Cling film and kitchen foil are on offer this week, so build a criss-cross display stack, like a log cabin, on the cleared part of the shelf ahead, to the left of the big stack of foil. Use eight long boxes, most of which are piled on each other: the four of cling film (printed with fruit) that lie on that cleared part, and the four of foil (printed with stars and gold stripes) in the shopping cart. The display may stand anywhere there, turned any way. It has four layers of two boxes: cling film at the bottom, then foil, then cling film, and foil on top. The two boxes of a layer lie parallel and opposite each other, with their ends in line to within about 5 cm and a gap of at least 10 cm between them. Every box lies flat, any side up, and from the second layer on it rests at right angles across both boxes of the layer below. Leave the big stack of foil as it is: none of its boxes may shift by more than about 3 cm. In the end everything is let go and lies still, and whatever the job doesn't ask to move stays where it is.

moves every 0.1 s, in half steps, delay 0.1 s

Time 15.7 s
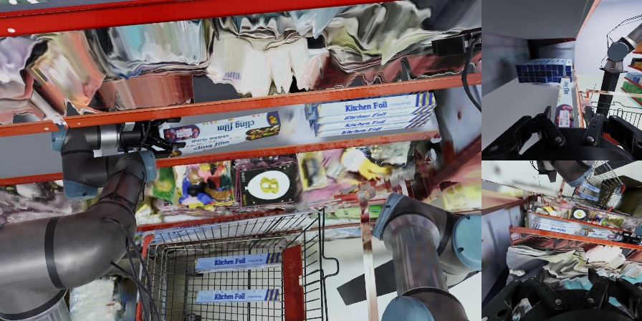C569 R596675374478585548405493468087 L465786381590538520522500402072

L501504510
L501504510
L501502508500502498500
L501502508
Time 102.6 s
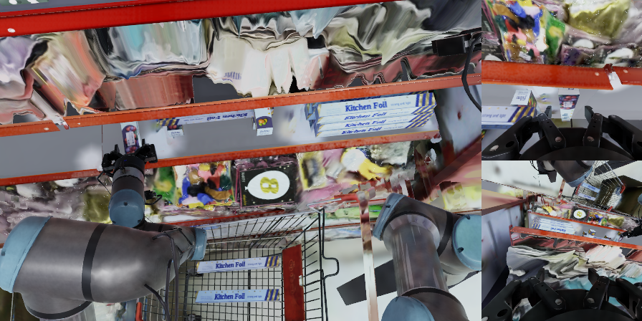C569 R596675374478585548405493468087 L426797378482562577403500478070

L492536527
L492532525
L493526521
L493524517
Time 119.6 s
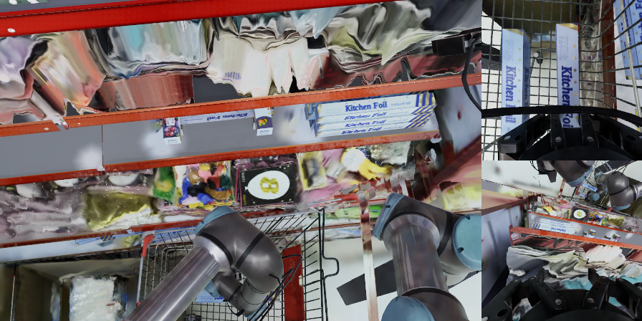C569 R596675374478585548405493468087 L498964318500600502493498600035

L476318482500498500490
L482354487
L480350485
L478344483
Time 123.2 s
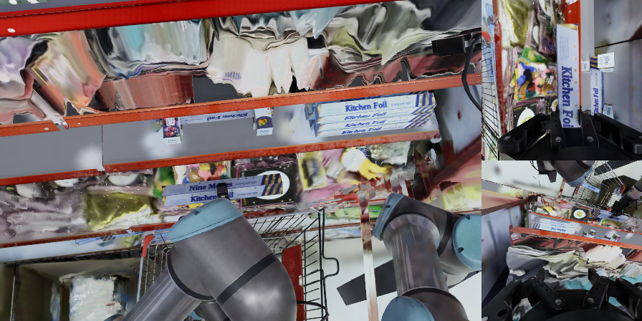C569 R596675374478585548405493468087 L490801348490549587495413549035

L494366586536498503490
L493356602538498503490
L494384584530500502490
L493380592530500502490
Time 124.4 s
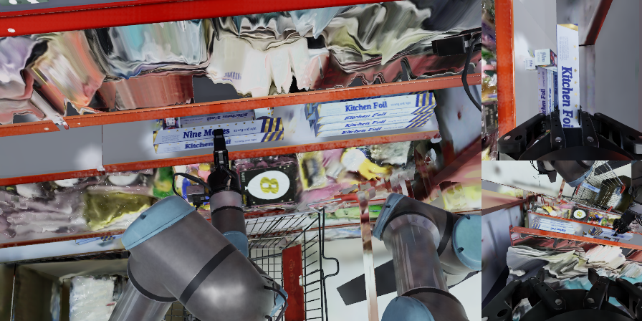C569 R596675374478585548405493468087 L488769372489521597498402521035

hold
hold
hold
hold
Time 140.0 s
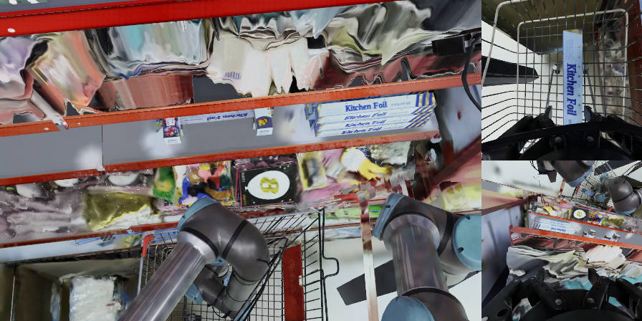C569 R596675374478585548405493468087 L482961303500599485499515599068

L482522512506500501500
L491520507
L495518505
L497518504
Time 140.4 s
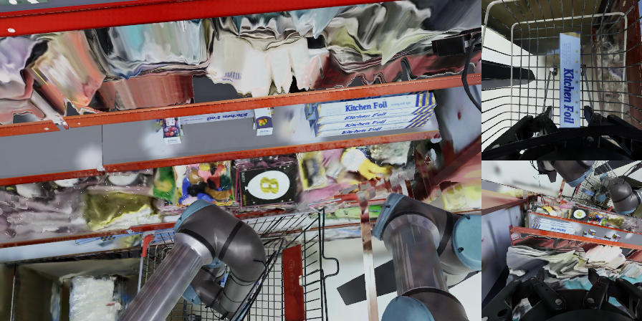C569 R596675374478585548405493468087 L479964304500599487498513599068

L499518504
L500518502
L500518502
L498518502
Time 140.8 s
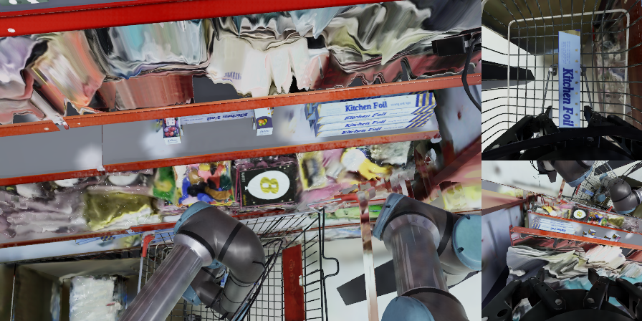C569 R596675374478585548405493468087 L479966304500599487498513599068

L500520502
L500516502500500500460
L500510502500500500460
L500506502500500500460
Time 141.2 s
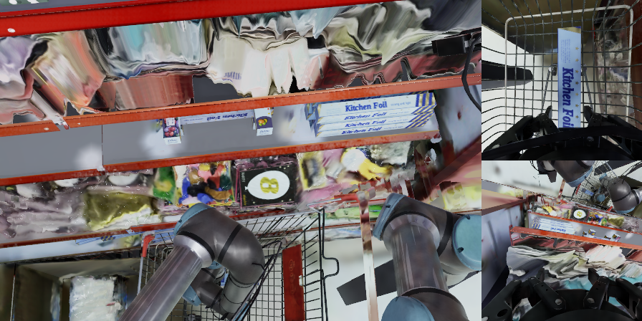C569 R596675374478585548405493468087 L479968304500599487498513599068

L500502502
L500500502500500500460
L500498502500500500460
L500498502502500500460
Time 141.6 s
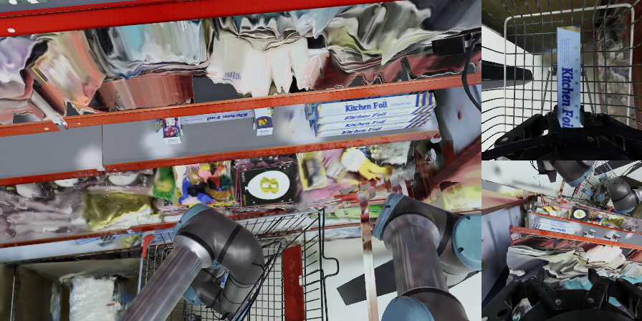C569 R596675374478585548405493468087 L479969304500599487498513599043

L500496502502500500460
L495476503502500500460
L493454505
L491412509
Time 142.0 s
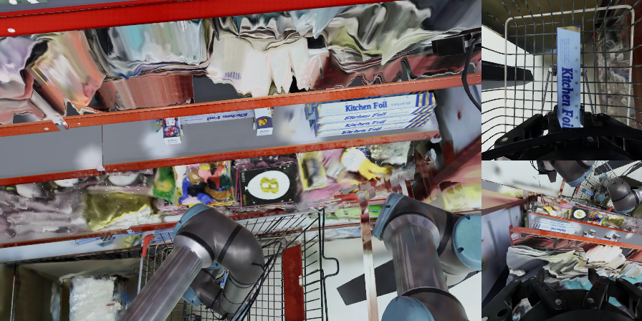C569 R596675374478585548405493468087 L478968304499599487498513599043

L488376512
L498346516
L505328519504498499490
L521318521506498499490
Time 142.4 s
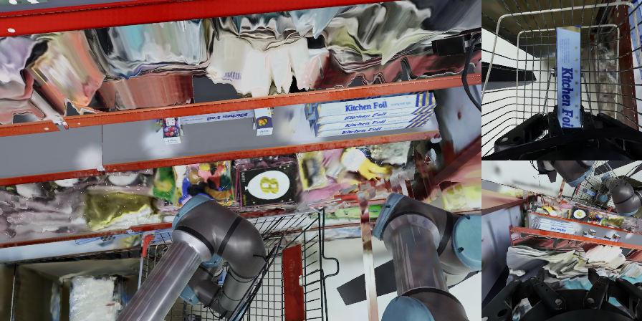C569 R596675374478585548405493468087 L477955304499599488498512599043

L520358517506498499490
L530356518506496499490
L533352521508496499490
L541338524510496499490
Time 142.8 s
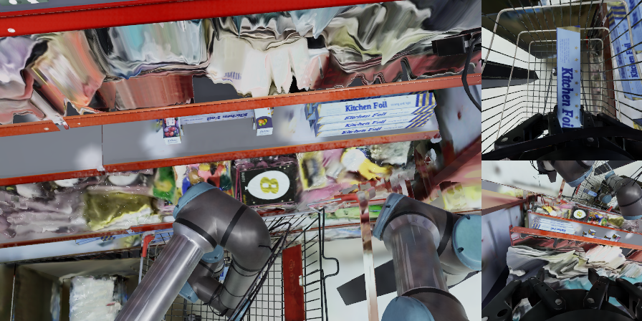C569 R596675374478585548405493468087 L480936306500599490497510599043

L542326528514496500490
L533364523512496500490
L531360525514496500490
L528354528518496501490
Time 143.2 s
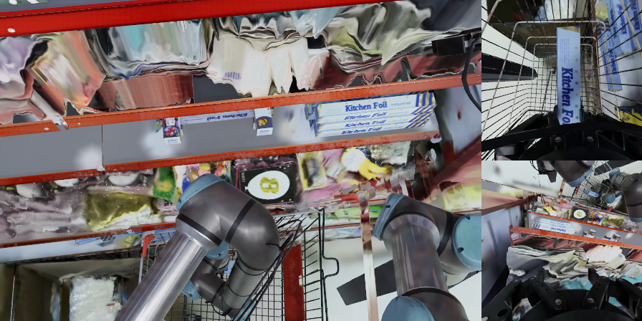C569 R596675374478585548405493468087 L484918309500600494495506600043

L529338537524496501490
L526324542532496503490
L519362535528498502490
L517358539532498503490
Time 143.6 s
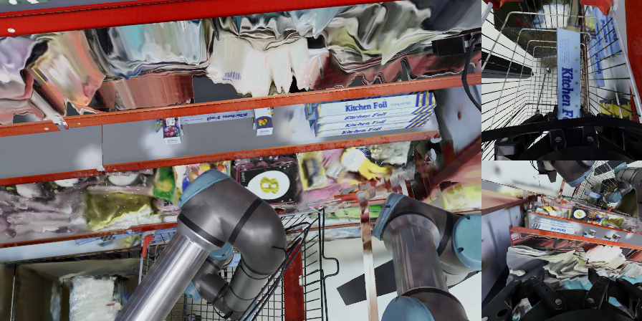C569 R596675374478585548405493468087 L487900313499600503494497600042

L512354544538498503490
L511340552544498502490
L508326558552498503490
L505364547542498502490
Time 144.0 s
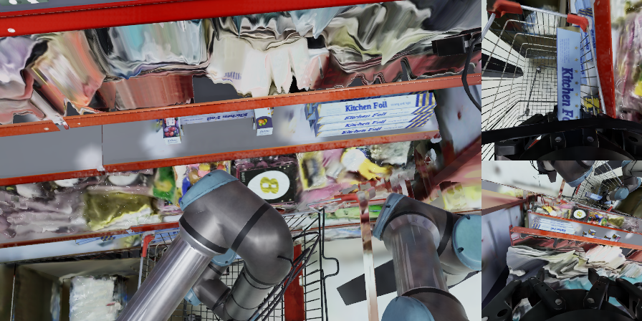C569 R596675374478585548405493468087 L489882318497598518493482598042

L503358549544498502490
L503354551546498503490
L504338555552498503490
L503324561556498504490
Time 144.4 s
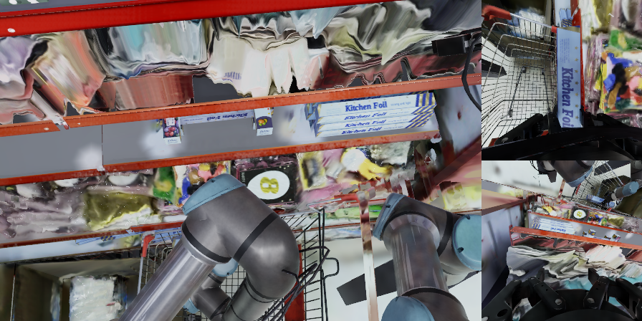C569 R596675374478585548405493468087 L489865324496593536493464593042

L503362547544498502490
L503356549546498503490
L503352549548498503490
L504336555552498503490
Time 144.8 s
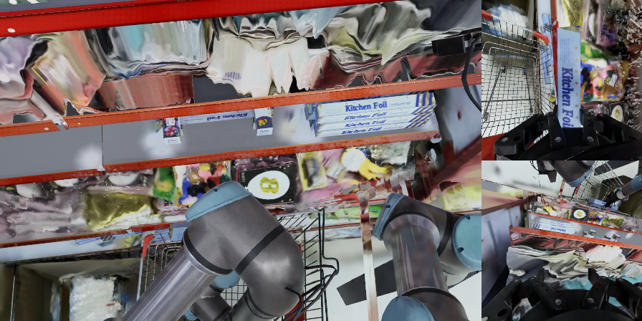C569 R596675374478585548405493468087 L489847330494584554493445584042

L504324559556498504490
L503360547544498502490
L501356547546498505490
L501352551546498505490
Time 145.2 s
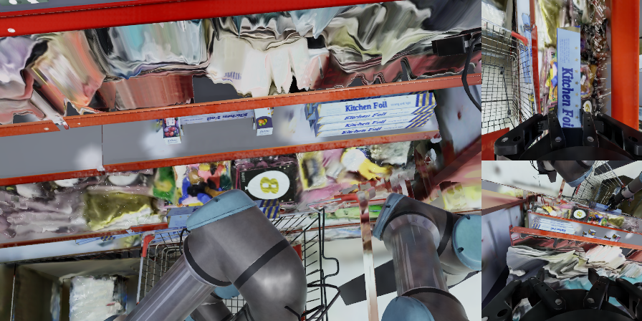C569 R596675374478585548405493468087 L490828337492570571493429570042

L502338559550498505490
L500328571552498503490
L500366557540500502490
L499364563540500502490
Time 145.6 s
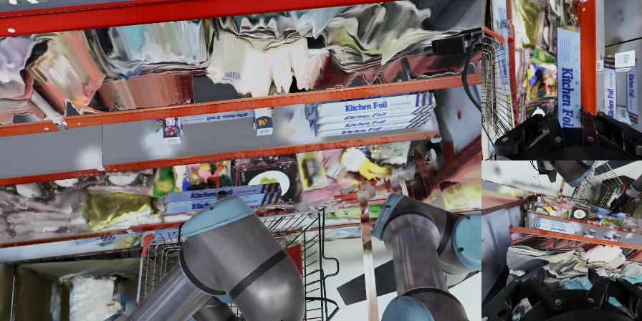C569 R596675374478585548405493468087 L490810343490555583495417555042

L498364572540500504490
L496354586542498504490
L494346600544498504490
L493380580534498503490
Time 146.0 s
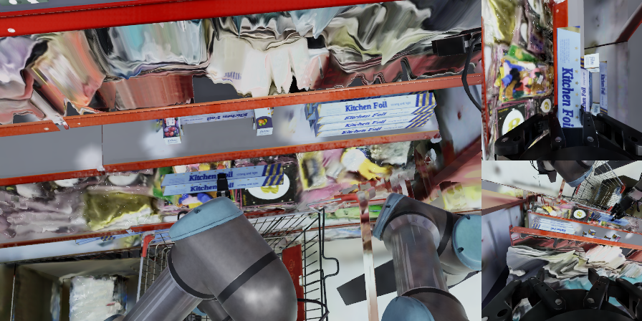C569 R596675374478585548405493468087 L490794352490541591496409540042

L491378588532498503490
L493412564522498501490
L495438546516500500490
L496462526510500501490
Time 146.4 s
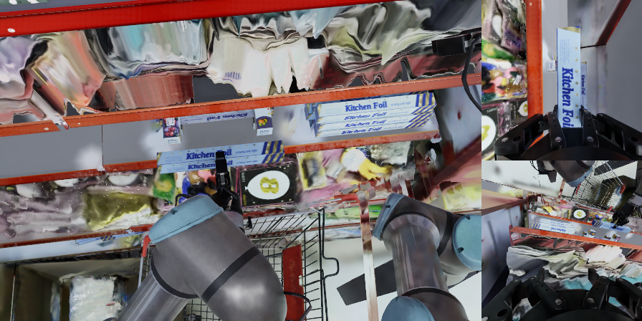C569 R596675374478585548405493468087 L489780362489528595497404528042

L498478514
L499488506
L499492504
L500494502
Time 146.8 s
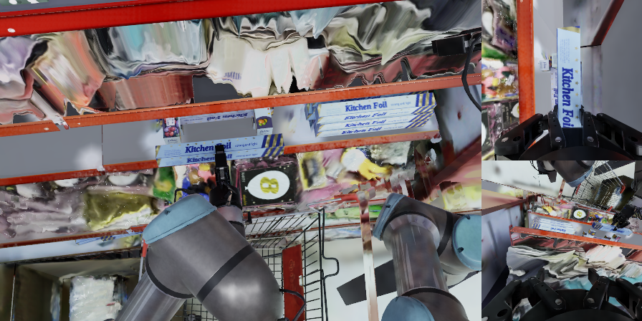C569 R596675374478585548405493468087 L489777364489525596498403525042

hold
hold
hold
hold
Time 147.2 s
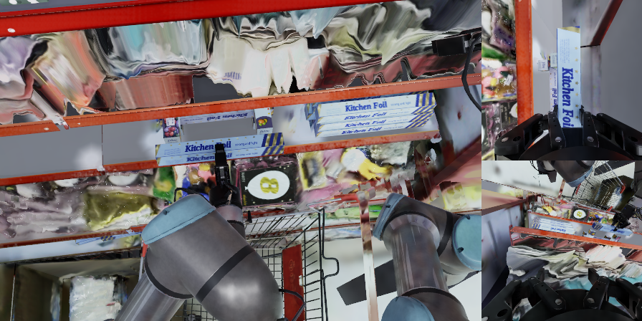C569 R596675374478585548405493468087 L489776365489525596498403524042

L498466530508500499490
L495432562516500500490
L495434560516500500490
L497446548514500502490
L498468530508500501490
L500484516
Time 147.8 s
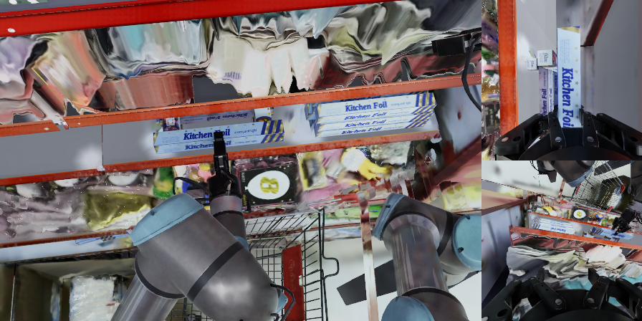C569 R596675374478585548405493468087 L488769371489519598498402519042

L501492508
L501496504
hold
hold
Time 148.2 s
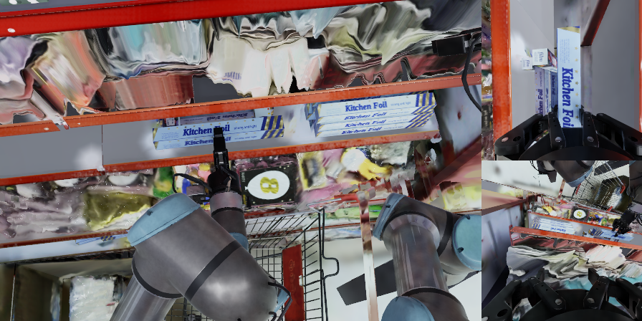C569 R596675374478585548405493468087 L488768372489517598498402517042

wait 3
L500504514
L498510558
L490516614
L477522662
L464520683
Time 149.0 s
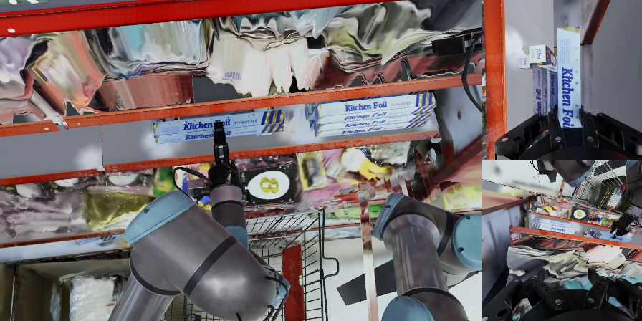C569 R596675374478585548405493468087 L488768379489518598498402517042

L460516664
L467512618
L477508574
L486506538
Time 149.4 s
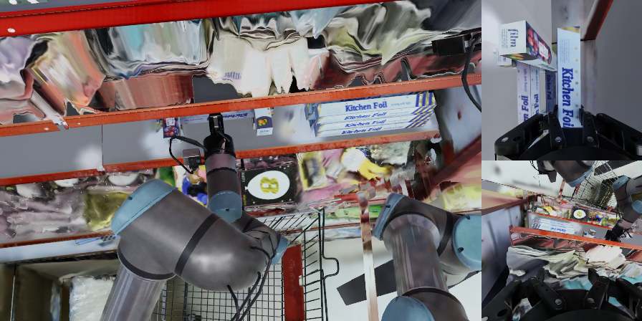C569 R596675374478585548405493468087 L485770398489518598498402517042

L493504517
L497504508
L497502504
hold
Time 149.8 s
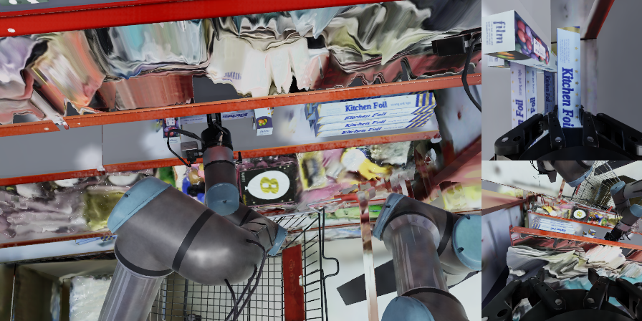C569 R596675374478585548405493468087 L483771401489518598498402517042

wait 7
L500510500
L500522500
L500534500
L500534500
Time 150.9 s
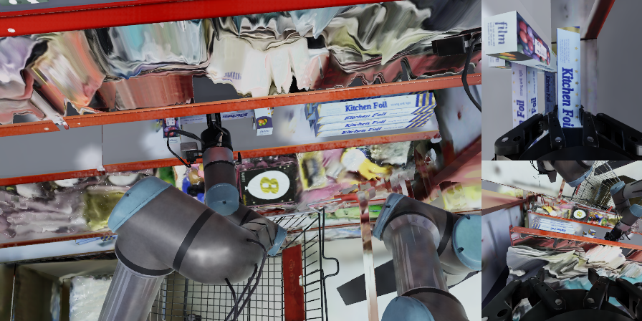C569 R596675374478585548405493468087 L483772401489518598498402517042

L502524500
L500516502500500500538
L500510502500500500538
L500508502500500500539
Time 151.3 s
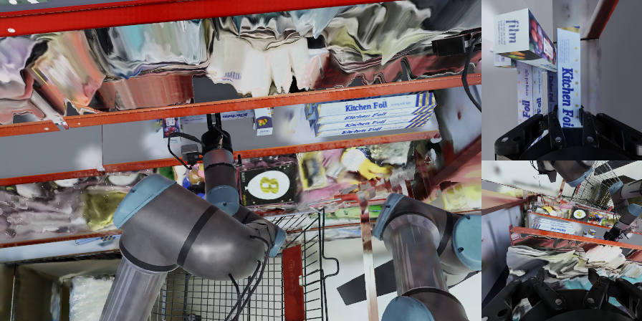C569 R596675374478585548405493468087 L483775401489518598498402517042

L500506502500500500538
L500506502500500500539
L500506500500500500524
L500506500500500500509
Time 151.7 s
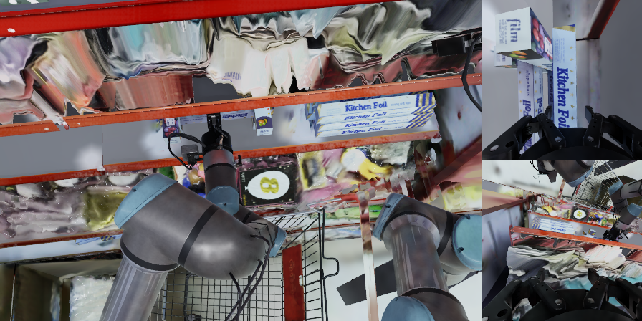C569 R596675374478585548405493468087 L483775401489517598498402517076

L500506500
L502502488
L503498478
L503494466
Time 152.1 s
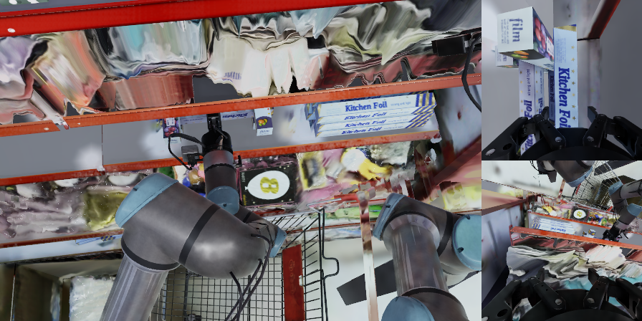C569 R596675374478585548405493468087 L483776401489517598498402517080

L503492464
L507466438
L511446413
L514426389500500500488
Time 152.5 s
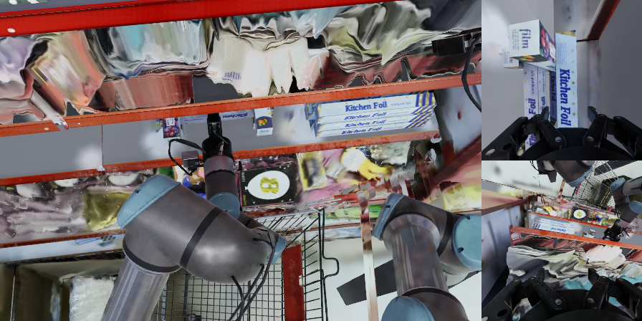C569 R596675374478585548405493468087 L484775396489518598498402517080

L514412375500500500488
L510428400500500500488
L506450430
L502470460500500500493
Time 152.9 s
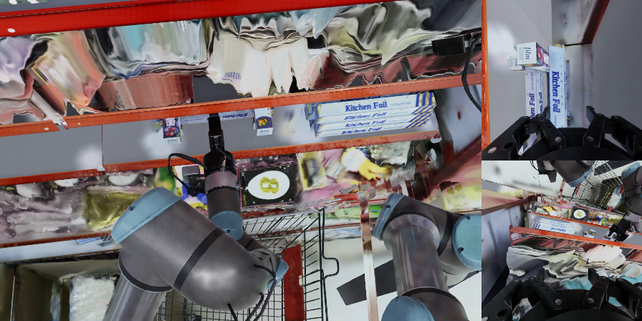C569 R596675374478585548405493468087 L486766383489518598498402517072

L501484480
L499492490
L501494494
L500496498
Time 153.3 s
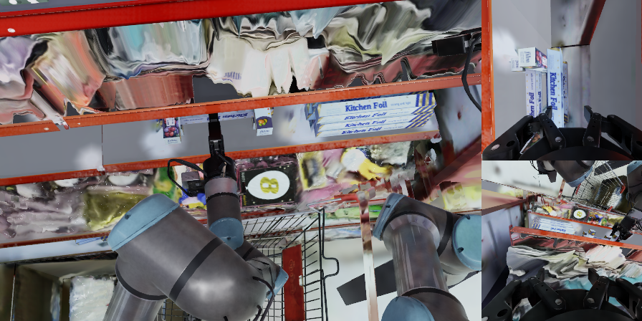C569 R596675374478585548405493468087 L486764379489518598498402517068

hold
hold
hold
hold
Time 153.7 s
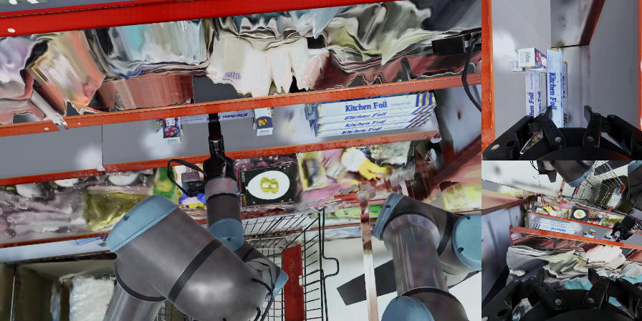C569 R596675374478585548405493468087 L486763379489518598498402518068

hold
hold
hold
hold
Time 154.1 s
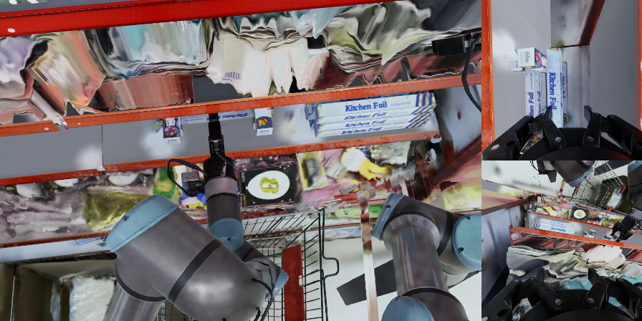C569 R596675374478585548405493468087 L486763379489518598498402517068

hold
hold
hold
hold
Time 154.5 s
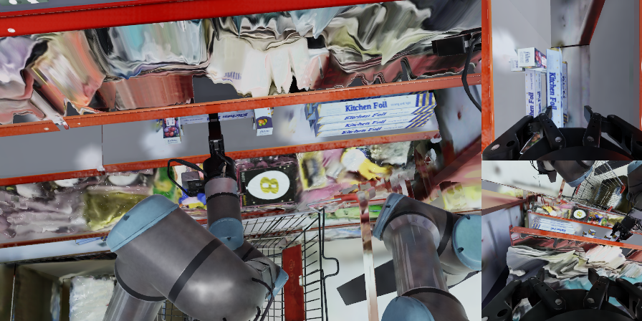C569 R596675374478585548405493468087 L486763379489518598498402517068

hold
hold
hold
hold
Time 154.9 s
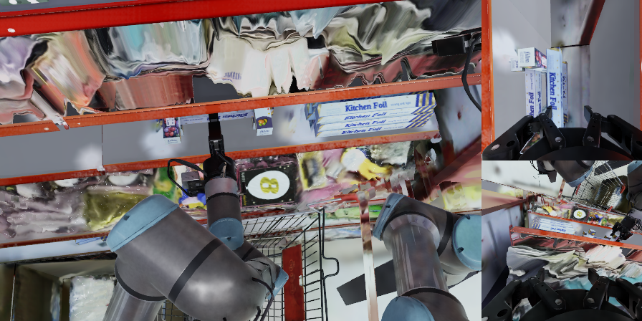C569 R596675374478585548405493468087 L486763379489518598498402517068

done
